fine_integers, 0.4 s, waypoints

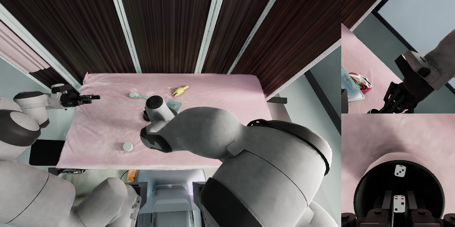R 388 59 85, 1 0 -100, 56 -83 1, 9. L 487 399 263, 5 -100 1, -70 -3 71, 85. Camera 119 -5 877, 42 0 -91, 0 -100 0
38808,5880,8501,29999,9167,144,929,48729,39855,26273,14936,-5764,6498,8465

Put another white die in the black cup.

39030,6024,6138,30020,9088,43,0,48699,39866,26276,14939,-5763,6487,8452
